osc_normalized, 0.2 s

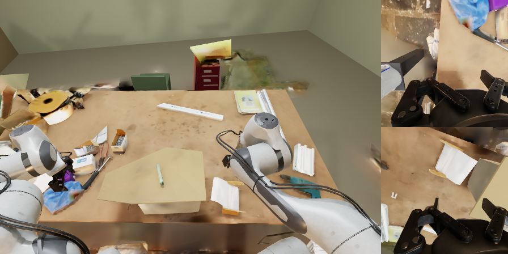R 370 -261 386, 20 6 -98, -20 98 2, 88. L 381 499 318, -1 0 -100, 100 0 -1, 88. Camera -90 -39 1121, 69 -3 -72, -7 -100 -2

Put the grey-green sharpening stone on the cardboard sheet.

[0.000, 0.000, 0.000, 0.000, 0.000, 0.000, -1.00, 0.000, 0.000, 0.000, 0.000, 0.000, 0.000, -1.00]
